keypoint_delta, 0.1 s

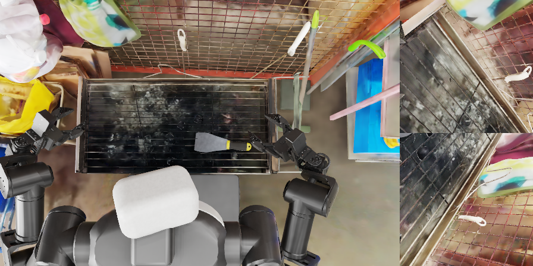R 191 1172 186, -58 55 60, 72 1 69, 73. L -413 1194 213, 42 73 54, 73 7 -68, 53. Camera 1361, 0 99 13, 100 0 0

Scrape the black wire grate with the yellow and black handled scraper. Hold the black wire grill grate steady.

R502513494498501479470502481 L502507506487510483526511470
